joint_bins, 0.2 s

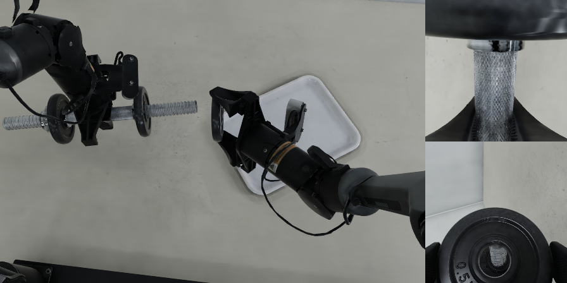R joints 38 104 -30 -14 -54 107, 310 -3 134, 61 73 -29, -34 -9 -93, 94. L joints -15 99 -63 -5 56 69, 303 208 101, 0 -7 -100, -98 -18 1, 23. Camera 14 -17 708, 39 4 -92, 9 -100 0

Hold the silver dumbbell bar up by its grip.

129 128 128 129 128 128 134 129 129 126 127 129 137 0
